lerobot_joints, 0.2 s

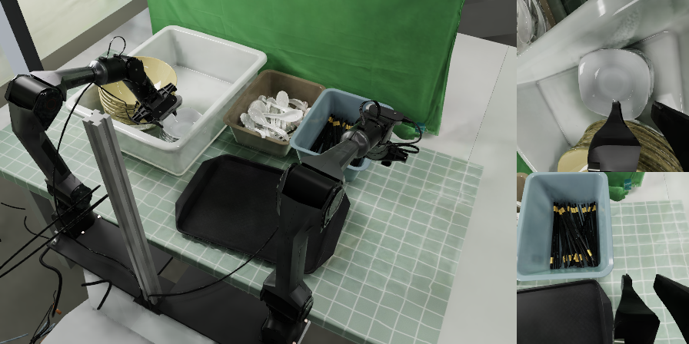R joints -7 94 -74 7 42 -9, 427 -327 178, 55 1 -83, 1 -100 0, 37. L joints -3 83 -58 -9 47 113, 330 251 129, 35 -14 -93, -86 33 -38, 45. Camera -449 -484 1009, 60 34 -73, 49 -87 0
{"right_j1.pos": -7.4, "right_j2.pos": 93.6, "right_j3.pos": -74.3, "right_j4.pos": 6.8, "right_j5.pos": 42.0, "right_j6.pos": -8.8, "right_grip.pos": 37, "left_j1.pos": -3.4, "left_j2.pos": 83.3, "left_j3.pos": -58.2, "left_j4.pos": -9.5, "left_j5.pos": 47.1, "left_j6.pos": 113.3, "left_grip.pos": 45}

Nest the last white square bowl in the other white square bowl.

{"right_j1.pos": -7.4, "right_j2.pos": 93.6, "right_j3.pos": -74.3, "right_j4.pos": 6.8, "right_j5.pos": 42.0, "right_j6.pos": -8.8, "right_grip.pos": 39, "left_j1.pos": -3.2, "left_j2.pos": 80.9, "left_j3.pos": -61.6, "left_j4.pos": -9.2, "left_j5.pos": 52.5, "left_j6.pos": 112.5, "left_grip.pos": 46}
